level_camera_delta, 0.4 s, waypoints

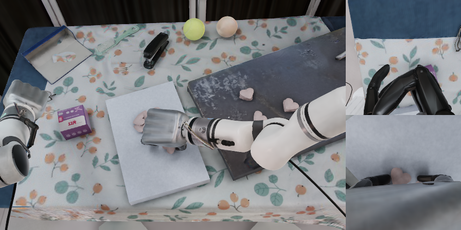R -67 705 330, -2 100 -5, -97 -1 23, 44, tips -14 92 126, -24 130 141, -27 82 85, -45 82 84, -55 84 62. L -387 635 366, -12 99 -13, 6 13 99, 52, tips 31 87 124, 48 130 135, 39 81 78, 58 80 75, 65 81 53. Camera 740, -6 86 51, 100 7 0

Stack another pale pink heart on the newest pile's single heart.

R499500501500500500499t500500500i500500500m500500500r500500500l500500500 L499500500500501499504t500500500i500500500
